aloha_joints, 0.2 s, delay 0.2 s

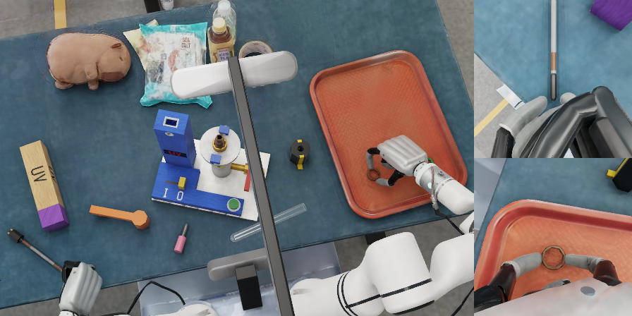R joints 7 -74 16 -66 -122 47 32, 288 -377 38, -11 48 -87, 97 23 0, 28, tips 2 95 124, -13 121 150, -14 79 83, -30 81 74, -49 81 77. L joints 1 -85 16 -69 107 84 72, 199 384 39, 37 34 -86, 68 -74 0, 15, tips 2 95 116, 26 112 142, 27 71 84, 38 79 72, 51 86 60. Camera -53 46 1417, 31 -7 -95, -22 -98 0
[0.009, -1.476, 0.274, -1.202, 1.869, 1.472, 1.256, 0.14, 0.002, 0.095, 0.116, 0.026, 0.112, 0.142, 0.027, 0.071, 0.084, 0.038, 0.079, 0.072, 0.051, 0.086, 0.060, 0.126, -1.300, 0.271, -1.152, -2.124, 0.827, 0.553, 0.27, 0.002, 0.095, 0.124, -0.013, 0.121, 0.150, -0.014, 0.079, 0.083, -0.030, 0.081, 0.074, -0.049, 0.081, 0.077]

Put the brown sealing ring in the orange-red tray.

[0.009, -1.476, 0.274, -1.202, 1.869, 1.472, 1.256, 0.19, 0.002, 0.095, 0.116, 0.026, 0.111, 0.142, 0.027, 0.071, 0.084, 0.038, 0.079, 0.072, 0.051, 0.086, 0.060, 0.138, -1.356, 0.256, -1.072, -2.137, 0.853, 0.572, 0.00, 0.002, 0.095, 0.124, -0.013, 0.121, 0.151, -0.014, 0.079, 0.083, -0.030, 0.081, 0.074, -0.049, 0.081, 0.077]
